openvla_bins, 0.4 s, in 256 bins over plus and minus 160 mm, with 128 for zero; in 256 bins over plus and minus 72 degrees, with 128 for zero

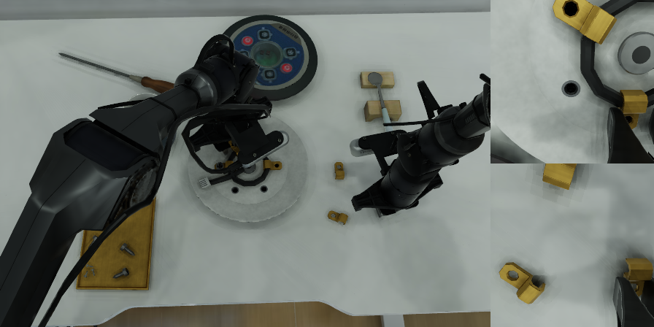R 238 73 903, -2 41 91, 96 -25 13, 15. L -24 -34 912, -2 41 91, -84 48 -24, 26. Camera 863, 2 -41 -91

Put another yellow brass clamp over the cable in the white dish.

128 128 128 128 128 128 16 121 126 116 127 125 124 67
